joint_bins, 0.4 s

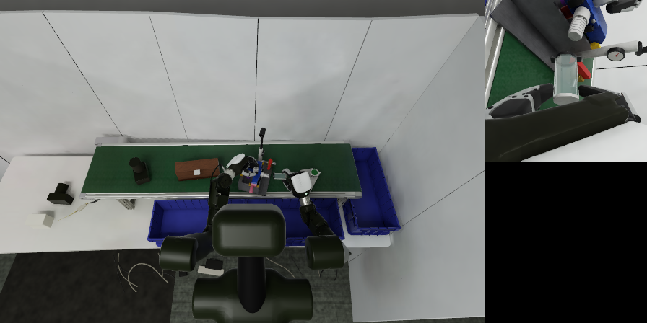R joints -9 -26 33 24 -53 -4 -51, 444 -170 88, 64 55 -53, 58 11 81, 28, tips -5 123 171, -8 170 176, -15 118 112, -34 121 109, -54 124 107. L joints -21 -9 -1 6 51 11 -40, 458 -39 126, -16 -83 -53, 98 -19 1, 23, tips 6 132 165, 8 175 171, 20 125 109, 38 127 108, 58 129 106. Camera -161 9 1270, 51 2 -86, -1 -100 -2

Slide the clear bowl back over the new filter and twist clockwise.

134 140 123 136 144 115 113 0 128 128 128 128 128 128 128 128 128 128 128 128 128 128 128 128 128 128 128 128 128 128 0 128 128 128 128 128 128 128 128 128 128 128 128 128 128 128
